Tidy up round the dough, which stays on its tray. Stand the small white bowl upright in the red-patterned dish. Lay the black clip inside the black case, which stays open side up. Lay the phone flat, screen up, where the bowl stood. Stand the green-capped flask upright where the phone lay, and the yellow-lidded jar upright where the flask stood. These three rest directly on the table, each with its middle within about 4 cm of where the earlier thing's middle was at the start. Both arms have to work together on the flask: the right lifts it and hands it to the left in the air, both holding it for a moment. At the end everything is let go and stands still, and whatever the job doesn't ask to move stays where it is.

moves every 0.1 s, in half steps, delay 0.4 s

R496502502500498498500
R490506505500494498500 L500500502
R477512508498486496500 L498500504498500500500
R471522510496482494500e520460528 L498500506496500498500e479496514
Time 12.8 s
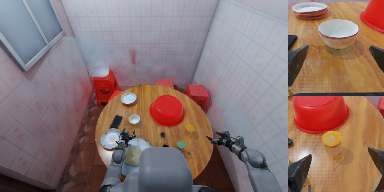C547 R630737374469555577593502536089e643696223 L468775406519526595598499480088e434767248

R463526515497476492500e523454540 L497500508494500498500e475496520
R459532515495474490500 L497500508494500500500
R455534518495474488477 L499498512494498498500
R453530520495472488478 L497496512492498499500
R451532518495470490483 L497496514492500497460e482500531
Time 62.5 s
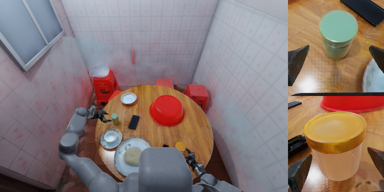C547 R581788364461534586592503540088e650701243 L419769432562569536551499414088e392688323

R506498479
R505498482
R505498484
R505498484
R505498484
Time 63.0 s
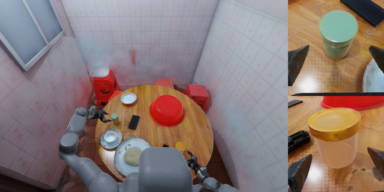C547 R583788359461534586592503540088e650696240 L419769432562569536551499414088e392688323

R501500488
R500500494
Re495504490
Re495504490
hold
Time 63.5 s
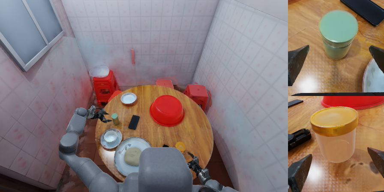C547 R584787355461534586592503540088e650694237 L419769432562569536551499414088e392688323

hold
hold
hold
hold
hold
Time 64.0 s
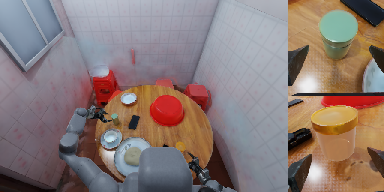C547 R584787355461535586592504540088e649694236 L419769432562569536551499414088e392688323

hold
hold
hold
hold
hold
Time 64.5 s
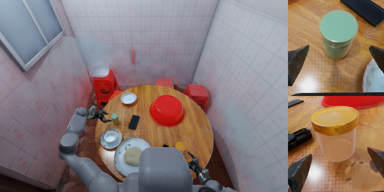C547 R584787355461534586592503540088e649694236 L419769432562569536551499414088e392688323

hold
hold
hold
hold
hold
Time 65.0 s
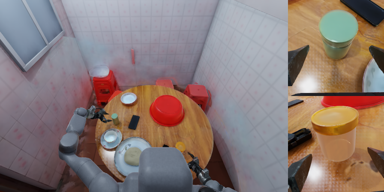C547 R584787355461534586592504540088e649694236 L419769432562569536551499414088e392688323

done
